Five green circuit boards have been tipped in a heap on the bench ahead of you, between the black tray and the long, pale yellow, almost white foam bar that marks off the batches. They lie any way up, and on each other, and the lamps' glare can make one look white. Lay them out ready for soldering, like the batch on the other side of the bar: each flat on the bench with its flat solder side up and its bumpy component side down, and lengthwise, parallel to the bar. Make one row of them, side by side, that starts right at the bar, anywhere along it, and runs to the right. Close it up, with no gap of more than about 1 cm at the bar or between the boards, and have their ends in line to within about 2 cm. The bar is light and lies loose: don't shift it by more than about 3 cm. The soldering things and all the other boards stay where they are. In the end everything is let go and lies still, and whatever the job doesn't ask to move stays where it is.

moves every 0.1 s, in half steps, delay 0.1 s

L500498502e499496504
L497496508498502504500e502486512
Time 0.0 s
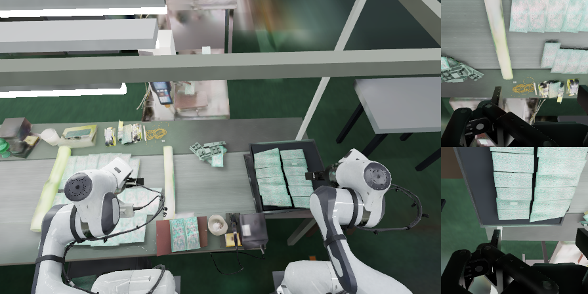C556 R599714365499588548400501495088e586672215 L416715359498588547400501495088e434671211

L493492519495506509500e505470527
L492488531490508515500e506454547
L492484543488510519500e508444562
L495484554487512523500e511440574
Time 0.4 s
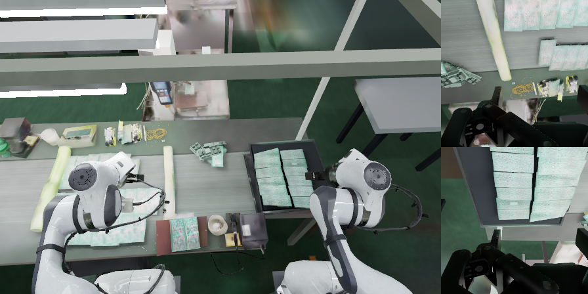C556 R599714365499588548400501495088e586672215 L415713365493590543400491501088e435664219

L500488564485516522500e511438586
L506494577483520524500e511436602
L514500591481524524500e511440618
L527510600479526523500e509446630
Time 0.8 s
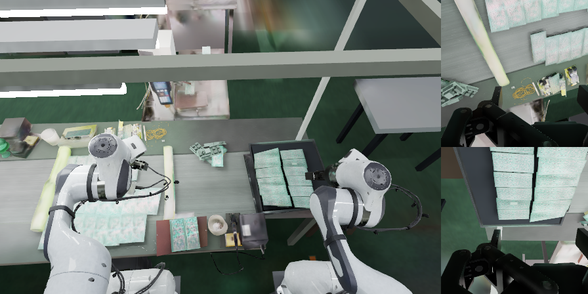C556 R599714365499588548400501495088e586672215 L416712378484592536404477515088e436653235

L538522608477530521500e508456640
L548536615477534521500e505468648
L559550619478536517500e504484654
L570566616478536513500e502498656
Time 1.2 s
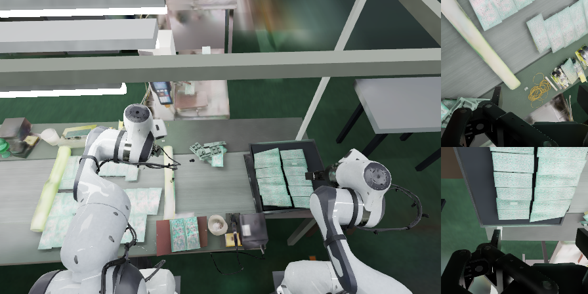C556 R599714365499588548400501495088e586672215 L427720403476594525418467546088e437646268

L578580613479538509500e500514655
L585592608479538505500e496528653
L590602598478536499500e495544649
L589606588480536497500e494556640
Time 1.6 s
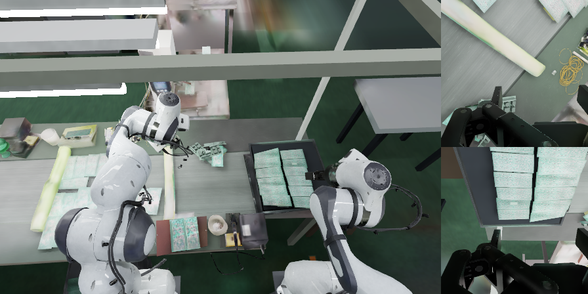C556 R599714365499588548400501495088e586672215 L446740425478596516436474572088e437650299

L587606578483534494500e489564628
L587608564483530492500e491572614
L582604553485526488500e493576604
L571596545487522488500e493578588
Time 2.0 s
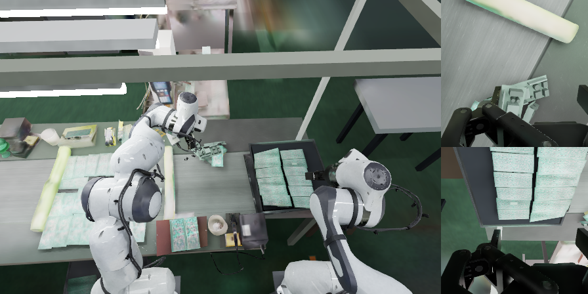C556 R599714365499588548400501495088e586672215 L462761437486599509452485586088e436662321

L562586536489520489500e492574574
L555576529489516489500e494570562
L544566522491512489500e494562550
L532552516493510491500e495550536
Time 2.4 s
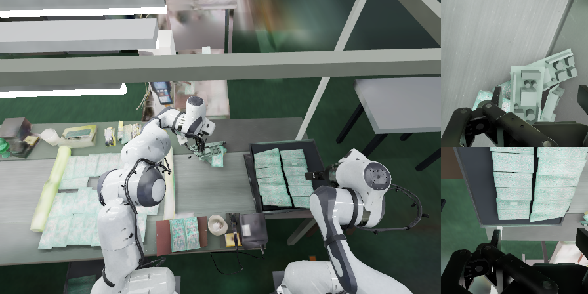C556 R599714365499588548400501495088e586672215 L476781444497600502464497593088e435677336

L523536509495506493500e495536524
L513518506e496522514
L504504502e498508504
hold
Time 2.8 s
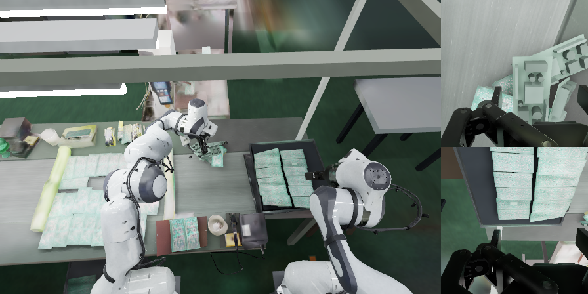C556 R599714365499588548400501495088e586672215 L479786446500600500466500594088e434684340

hold
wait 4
R489506509496500501500 L500510500
R478510515494500503500 L500520500
R460516531489498507500 L502542500500502500500
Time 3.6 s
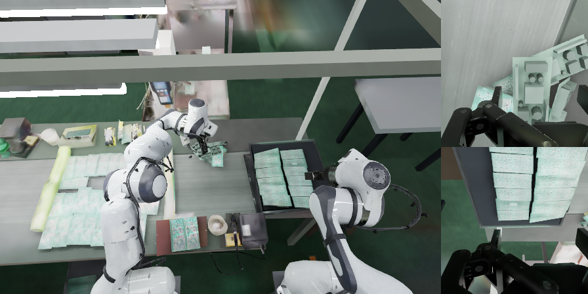C556 R597715366498589546400500495088e586669218 L479787445499600499466501594088e434685341

R451518538487498508500 L502556502
R444522541485498508500 L501558504
R446520541485500506500 L501550504
R446520539485500508500 L501538504
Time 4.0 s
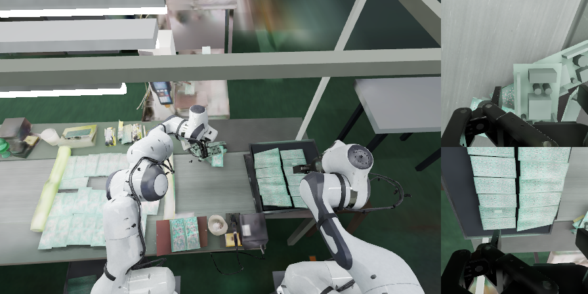C556 R586720374493593537400495494088e589659230 L479798445500600499467501594088e434689343

R446520539483498508500 L501534504
R446520539483498508500 L499522504
R446520539485498508500 L499514504
R447520537485498508500 L499504504502500500460
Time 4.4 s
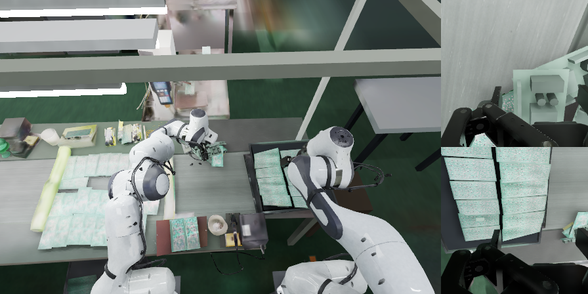C556 R575725382487596525401488494088e590651246 L479803445500600499467501594088e434691344

R447522537485498508500 L500504502502500500460
R447520537485498508500 L500504502502500500460
R447520537485500510500 L500502500500500500460
R447520537484500512500 L500500502500500500460
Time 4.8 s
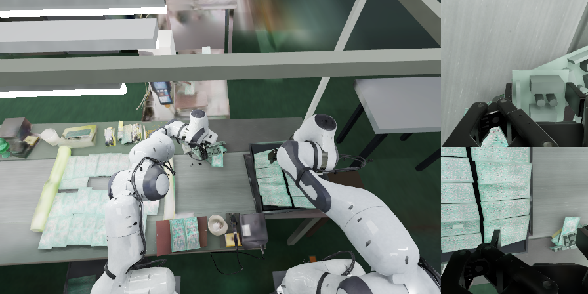C556 R565730389481597515402481495088e589646262 L479803446500600500467500594061e434691344

R444520539486498514500 L500500502500500500460
R444522539488496519500 L500484498500500500460
R447522537489496521500 L501468496500500500460
R449520534491498525500 L504442486495496491490
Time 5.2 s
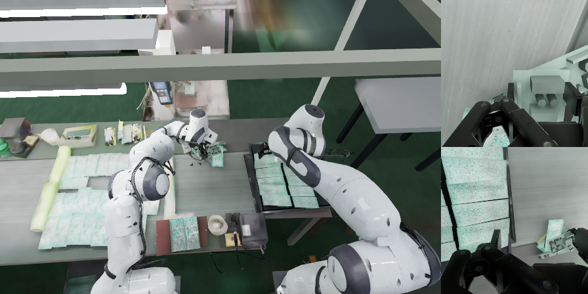C556 R553735397469595505405469495088e587645277 L479801446499600500467500594061e434690344

R447520533492498527500 L507432477488490484490
R467512522496498518500 L500454482490492487490
R465514524495498520500 L504468482488490482490
R450516526494498529500 L517470476485484476490
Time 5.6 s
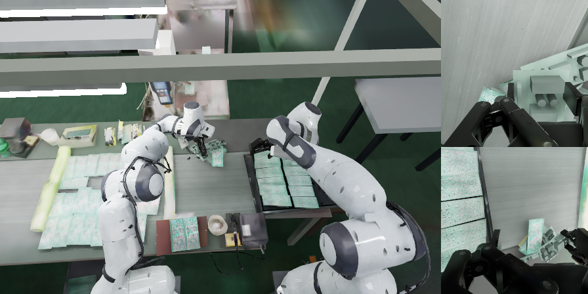C556 R545738402455589501411455496088e586646289 L480790442510599493460510591061e430685341

R443526535495498540500 L510464473480480469490
R448528540497498540500 L505466474482480471490
R448518532499498540500 L511474475482482471490
R450516530499500540500 L515476476482482471490
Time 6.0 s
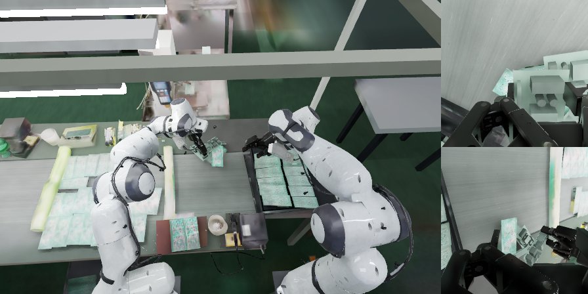C556 R533744409432573498427432497088e584648301 L482784437532593483452531582061e423685340

R452520530499500542500 L513474476480480469490
R454522530499500542500 L511472475482480469490
R454520530499500540500 L511472475482480471490
R454518528499500540500 L513472476482480471490
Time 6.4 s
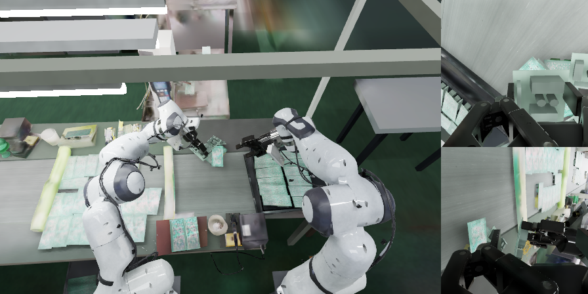C556 R525748414415553497447415499088e583653312 L484779433551583478449550570061e416685339

R452516528499500540500 L513472476482482469490
R454518530501500540500 L511474477482480469490
R454518530501500540500 L511472477482480471490
R452518530499500542500 L511472477482480471490
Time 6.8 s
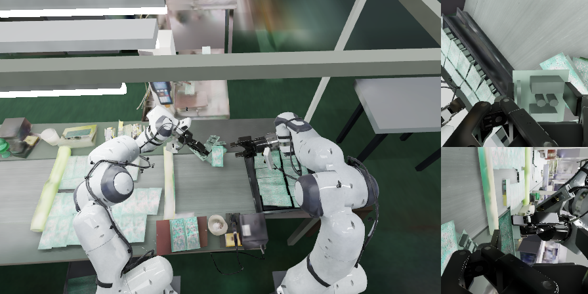C556 R515752419404526497474403500088e582662326 L486773428570567476453570554061e408685336

R446518529499500538500 L513472477482480471490
R442516527500500534500 L511472477482480469490
R448506515500500518500 L511472477484480470490
R461498505 L511472477484480472490
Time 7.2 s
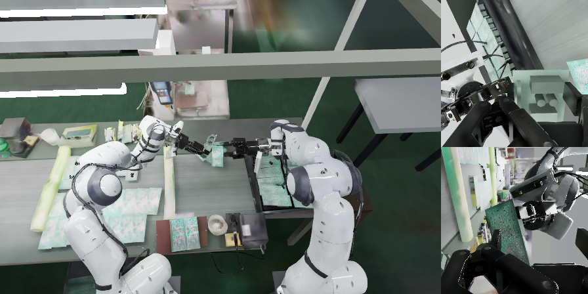C556 R502757424400499496501400501088e582673338 L488767423587544480464587534061e399686332

R484492502 L511472477482478471490
R494494501 L511470479482478471490
L511472479484478470490
L509474481485482474490
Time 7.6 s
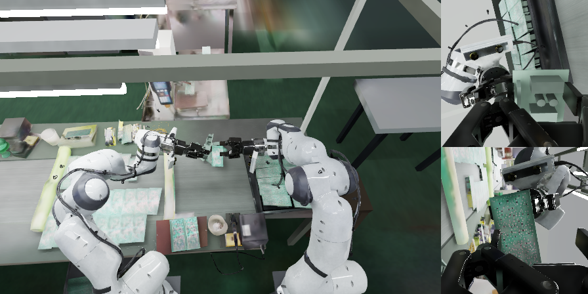C556 R500756424400500497500400501088e581674339 L490762418597523489479596517061e391687328

L508482487490488483490
L505484491492490487490
L507482493492490487490
L506486489492490485490
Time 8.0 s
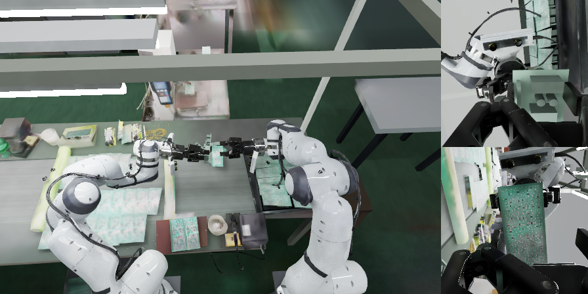C556 R500756424400500497500400501088e581674339 L491759416599512495488599509061e387688325

L503486490494490487490
L503490494497494492490
L503488494495494491490
L503486494493492489490
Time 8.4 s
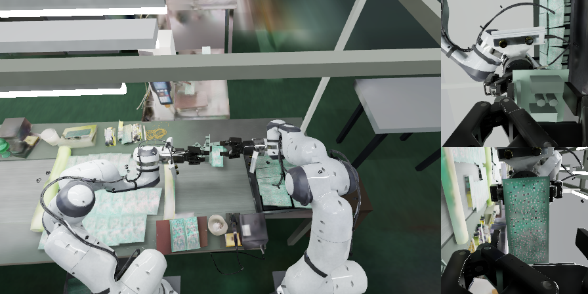C556 R500756424400500497500400501088e581674339 L492757415600504501496600503061e383689322

L503488492495492489490
L501494496499496496490
L502494502
L502496502
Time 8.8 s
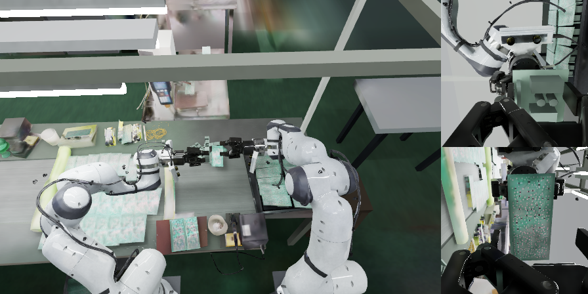C556 R500756424400500497500400501088e581674339 L492756413600500504500600500061e382690321

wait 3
R488502500
R478502501
R457504503502502498500
R447504503
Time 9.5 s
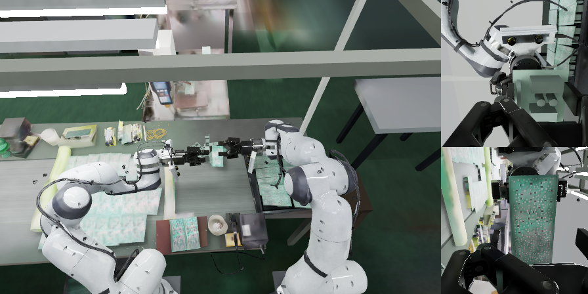C556 R496756424400500497500400500088e580675339 L492755414600500504500600500061e382690321

R447502501
R456502500
R475502503
R486502502
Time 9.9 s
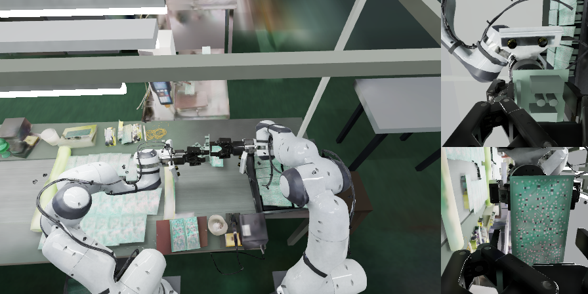C556 R487756424400500497500400500088e577675340 L492755414600500504500600500061e382690321

R496500501500502500460
R500500500500500500460
R500502500500500500460
R500502498500500500460
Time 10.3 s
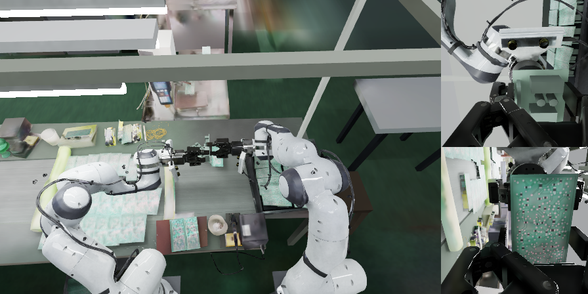C556 R486756425400500498500400500065e576676340 L492755414600500504500600500061e382690321

R500502498500500500460
R500502498500500498460
R500502498500500498460 L502498500500500500528
R500502498500500498460 L502498500500500500528
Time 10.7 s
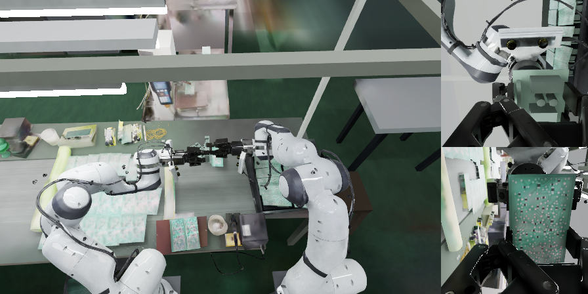C556 R486756425400500498500400499062e576676340 L492755414600500504500600500061e382690321

L500500500500500500528
L498502502500500500520
R512498500500500498490 L484504502500500500511
R524502499501500496490 L472502500
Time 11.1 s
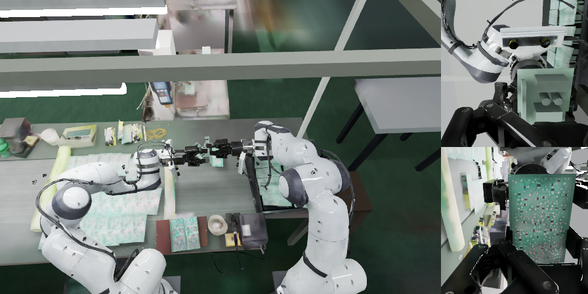C556 R486757424400501498499400499062e576675339 L492755414600500504500600501087e381690321

R516520488501500480490 L448502497
R495532477500498466490 L434500493499500504500
R470536470501498458490 L430498495499500506500
R463534471501498460490 L434496495499502508500
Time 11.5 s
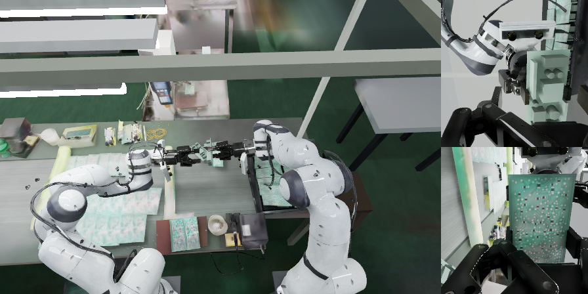C556 R486762420402522497478402498062e574671335 L479755414600501505499600501088e379688317

R471542474501500462490 L436498496499502510500
R473540474501500462490 L434496495498500512500
R471536474503500462490 L434494493500500512500
R469538474503498460490 L434494493500502512500
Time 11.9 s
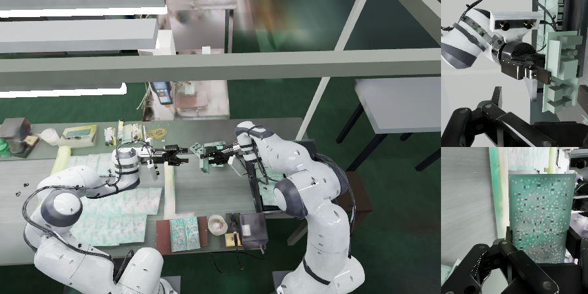C556 R480771415412548497452412496062e567667328 L465753413600509505491600501088e378683311

R471540474501498460490 L434496495498502512500
R471540476501500460490 L434494495498500512500
R471536478501500462490 L434494493498500512500
R471536476501500462490 L434494493498502512500
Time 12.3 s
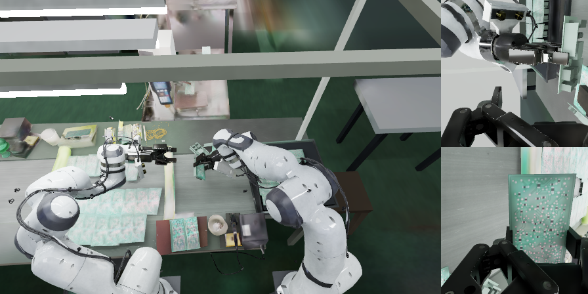C556 R474779409430571497429430494062e559666323 L451752412598517505483599500088e379679307

R473538478501500460490 L432496497498502512500
R473540478503500460490 L434496497498502512500
R471540478503500460490 L434494495500500512500
R472538480501500460490 L434492495500500512500
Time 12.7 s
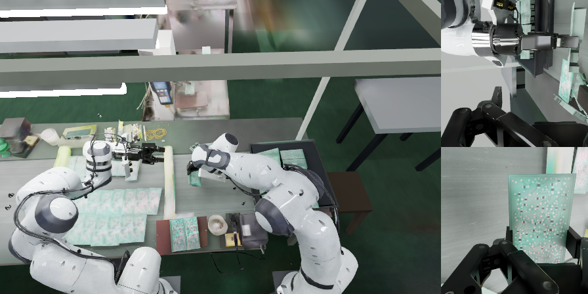C556 R467787403452588498412452492062e549668319 L437751412597525504475597500088e379676304

R472538482501500460490 L434494493498500512500
R472538480501500460490 L434494495498502512500
R473538478503500460490 L448496497499502510500
R474536481503500462490 L462496497499502506500
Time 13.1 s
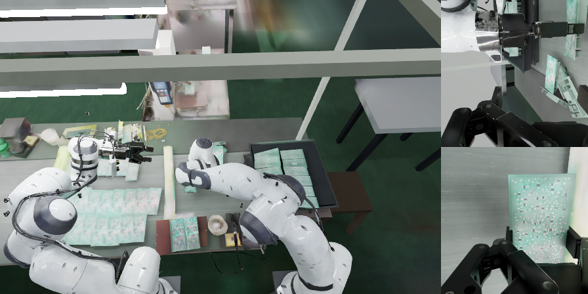C556 R462796397479598499403479490062e538674316 L424749411595532504468595499088e379675302

R483520492501500476490 L484502498
R492520499502500484490 L494502499
R498522500502500486490
R491528493502500486490
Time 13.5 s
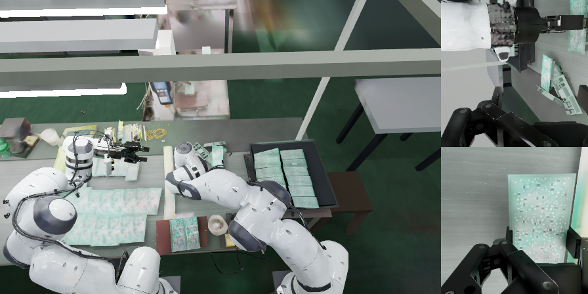C556 R460801395494600500401494489062e531681314 L422749411594533504467594499088e379675302

R485524494502500488490
R496514501501502490490
R500510502
R498512500
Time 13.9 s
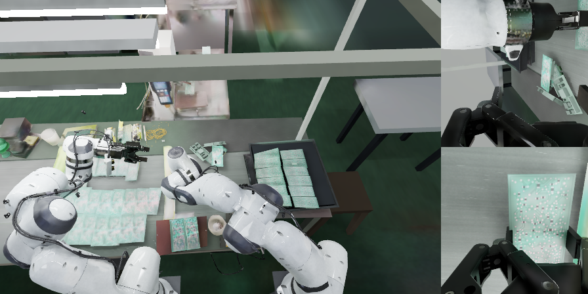C556 R457805394500600500401500489062e527685314 L422749411594533504467594500088e379675302

R500514502
R499514504
R500512502
R498506502
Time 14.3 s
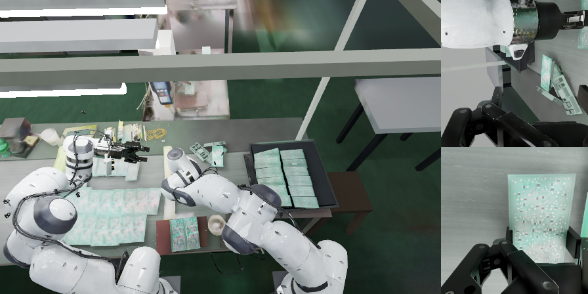C556 R458808394501600501401501489062e527686314 L422749411594533504467594500088e379675302

hold
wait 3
R496504499
R492508499
R488514498
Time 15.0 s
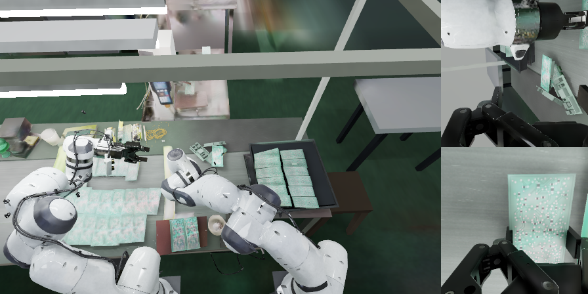C556 R457809394500600501401501490062e526687315 L422749411594533504467594500088e379675302

R484516500500498500490
R486512500
R490508501
R496504499498500500514
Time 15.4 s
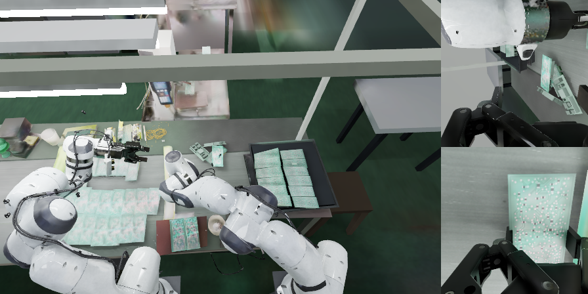C556 R454811394500600501401501489062e525690315 L422749411594533504467594500088e379675302

R498502500498500500506
R498502500500500502506
hold
R500500500499500506500
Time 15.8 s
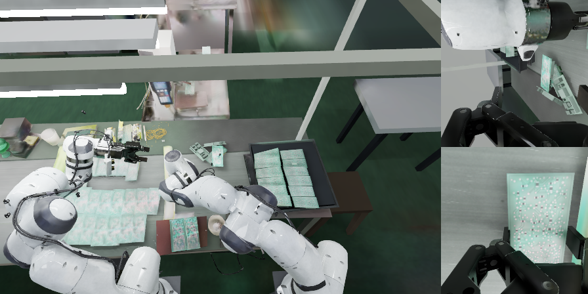C556 R454811394500600500401500489067e525690316 L422749411594533504467594500088e379675302

R500496498498500512500
R500490500497500526500
R502488498498500534500
R504488499497500536500
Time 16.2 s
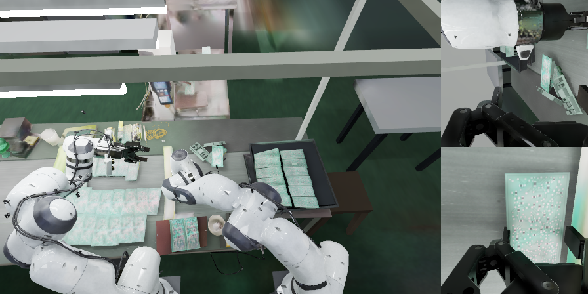C556 R453810394484599498402484490067e529686318 L422749411594533504467594500088e379675302

R502490496497500536500
R491494495497498526500
R488496498498498514500
R478498495
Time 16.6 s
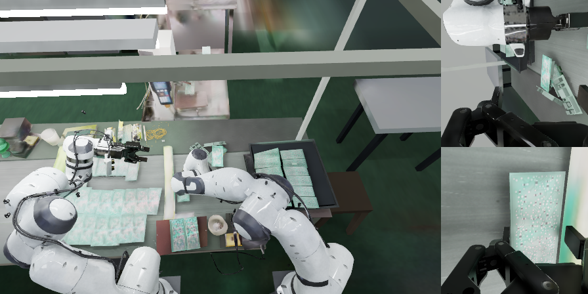C556 R453808394467594496406467490067e536681322 L422749411594533504467594500088e379675302

R476500495
R484504498
R490504501
R496502501
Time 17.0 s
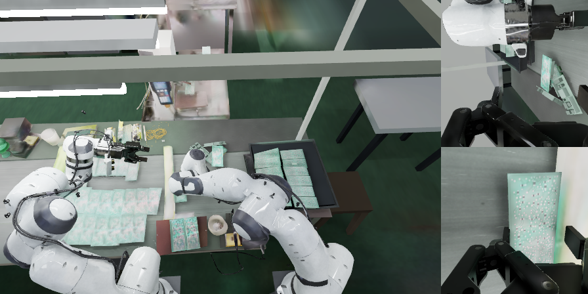C556 R449808393466594496407466489068e535682322 L422749411594533504467594500088e379675302

hold
R504486501
R508472501
R525452509501502496521
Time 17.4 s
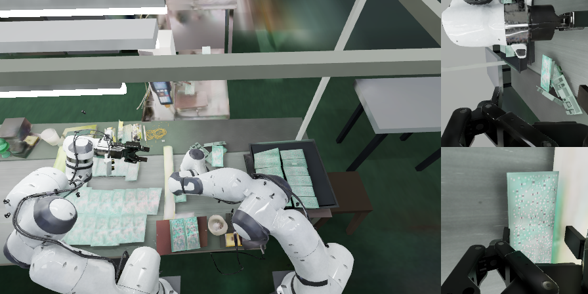C556 R449805394466594496407465489067e536681321 L422749411594533504467594500088e379675302

R540446519501502494521
R550460533501502492518
R550478537501504492508
R551494543501504490500
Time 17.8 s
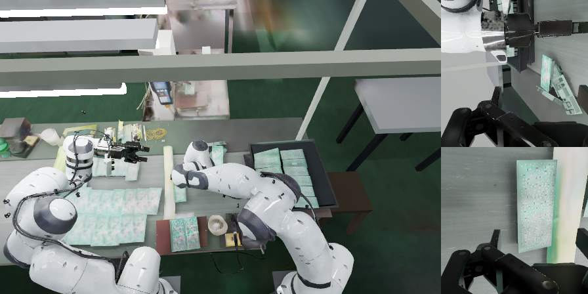C556 R458796400470595497405469491089e540676320 L422749411594533504467594500088e379675302

R549494543501504490500
R547492544501504490500
R549494545501502490500
R549496545499502490500
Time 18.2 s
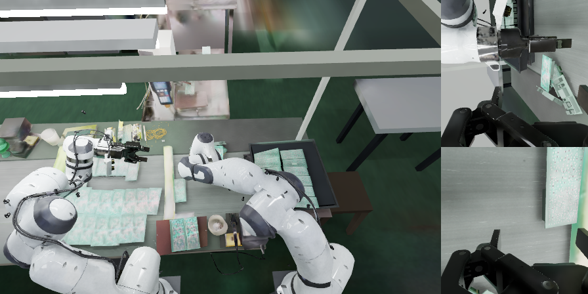C556 R468795409476597499403476493089e542676322 L422749411594533504467594500088e379675302

R548496547499504490500
R548494547501504490500
R547496544501504490500
R547494542501504490500
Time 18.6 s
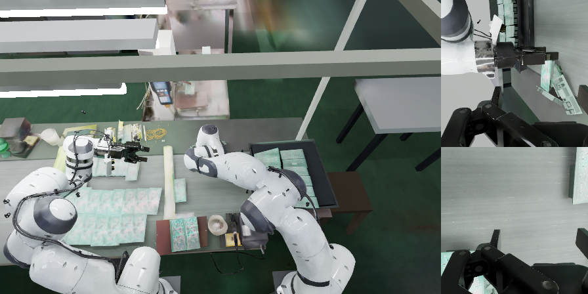C556 R478793418482598499402482496089e543678325 L422749411594533504467594500088e379675302

R548494547501504490500
R548494547501502490500
R546496546499502490500
R547496544499504490500
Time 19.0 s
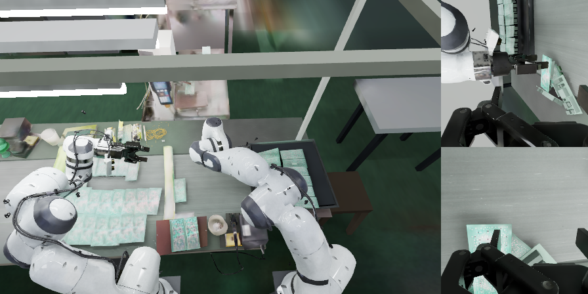C556 R488792428488599500401488498089e544680329 L422749411594533504467594500088e379675302

R541494540501504490500
R527496526501502494500
R520498521501502494500
R521500523
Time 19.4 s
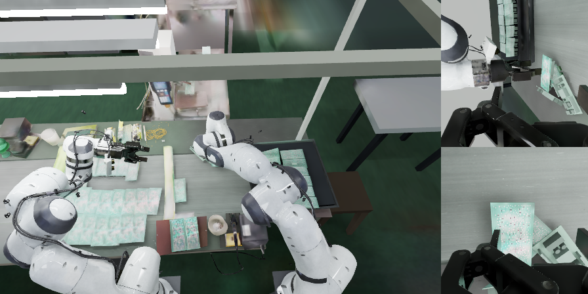C556 R494791433493600500400493500089e545682331 L422749411594533504467594500088e379675302

R523500523501502496500
R518498516501500496500
R515500512
R507500509
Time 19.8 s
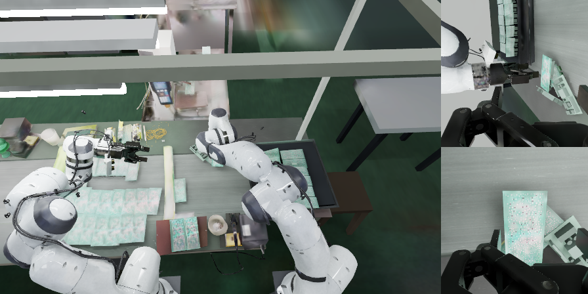C556 R499791437495600501400495500089e546684333 L422749411594533504467594500088e379675302

R509504509500502498500
R511508509
R511510509501500496500
R507508507
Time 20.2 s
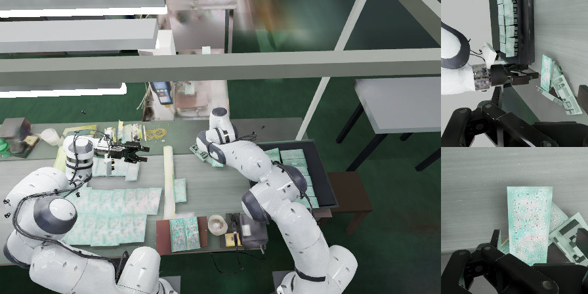C556 R501792439496600501400496501089e546685334 L422749411594533504467594500088e379675302

R503502506
hold
hold
hold
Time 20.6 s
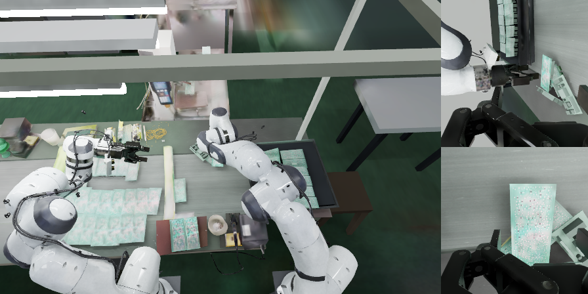C556 R501792440497600501400497501089e546687335 L422749411594533504467594500088e379675302

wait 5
R500514500
R498528500
R498548500
R496554499498502502500
R496550499
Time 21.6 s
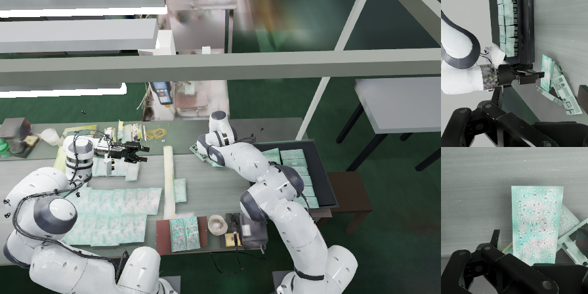C556 R501799439498600501400498501089e545689336 L422749411594533504467594500088e379675302

R496542503
R496524501
R496514499
R498504502500500502460
